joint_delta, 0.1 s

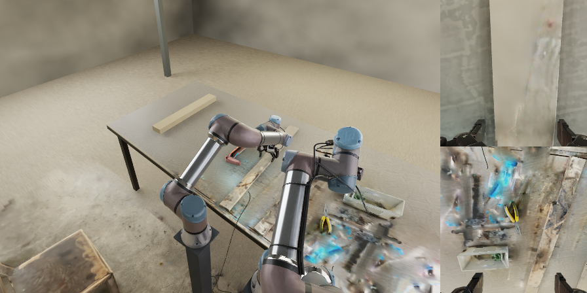R joints -71 -53 -113 -77 81 16, 373 -261 477, 49 0 -87, -2 100 -1, 87. L joints 83 -35 62 -108 -92 -188, 762 243 11, -17 -1 -99, 4 -100 0, 87. Camera -516 -347 1220, 62 48 -62, 61 -79 0

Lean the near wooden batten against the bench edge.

R500500500500500500501 L499502501497500499461
